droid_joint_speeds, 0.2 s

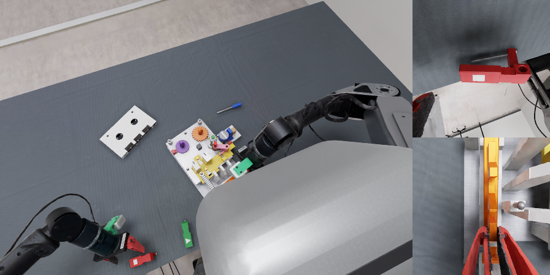R joints 17 138 -42 -24 -69 -9, 260 -97 74, -8 39 -92, 97 25 2, 5. L joints -13 108 -54 -11 80 -40, 170 333 74, -54 -25 -81, -8 -94 34, 98. Camera 169 76 773, 34 -15 -93, -40 -91 0

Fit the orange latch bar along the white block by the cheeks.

[0.04, 0.23, 0.01, -0.05, -0.41, 0.26, 1.00, 0.00, 0.00, 0.00, 0.00, 0.00, 0.00, 0.00]
